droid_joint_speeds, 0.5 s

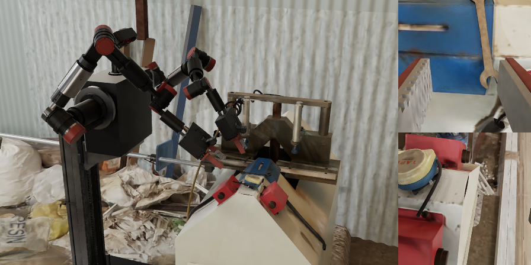R joints 52 100 -56 -102 66 28 121, 507 -192 189, 77 14 -62, 18 -98 0, 70. L joints -36 112 33 -62 -113 67 -81, 531 19 160, 50 7 -86, 9 -100 -3, 34. Camera 946 -1614 836, -32 88 -34, 94 34 0

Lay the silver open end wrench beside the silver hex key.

[0.00, 0.01, 0.00, 0.01, 0.01, 0.01, 0.00, 0.00, 0.40, 0.17, 0.16, 0.67, -0.01, -0.03, 0.34, 0.51]
